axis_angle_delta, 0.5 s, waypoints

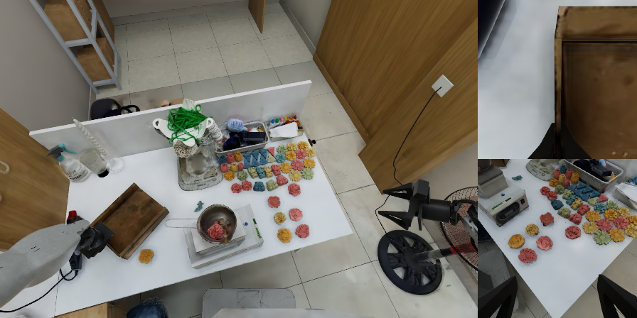R 395 -377 294, 38 73 -57, 88 -47 -1, 69. L 325 550 59, 9 15 -98, 81 -59 -1, 4. Base. Head 0 60. Camera 160 59 964, 50 0 -87, 0 -100 0

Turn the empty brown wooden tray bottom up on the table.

right position: 0.8 11.4 1.0; rotation: 0.54 0.79 0.30 10.8; gripper: 7.0
left position: 1.2 0.2 7.4; rotation: 0.03 -0.91 -0.42 1.3; gripper: 0.0
head: 0.0 0.1
